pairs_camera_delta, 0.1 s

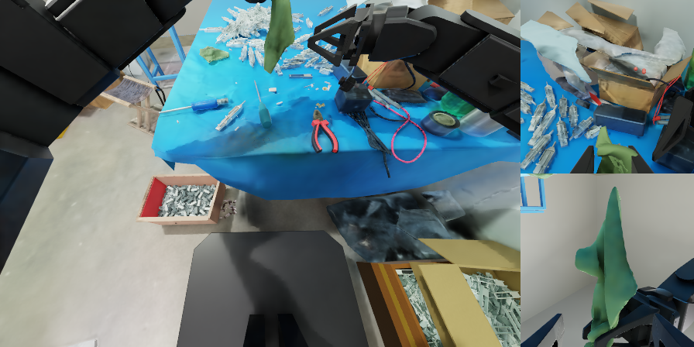R 120 -290 309, -91 -27 31, -39 81 -44, 55. L 43 -366 265, 87 -35 34, 47 77 -43, 21. Base. Camera 306, -1 -48 -88

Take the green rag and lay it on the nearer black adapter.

R: position x=-21 y=-4 z=-4 rotation rx=+0.1 ry=-0.9 rz=-0.3 grip=-1 | L: position x=+0 y=+0 z=+0 rotation rx=+0.0 ry=+0.0 rz=+0.1 grip=-21 | base forward=+0 left=+0 turn_left=+0.0
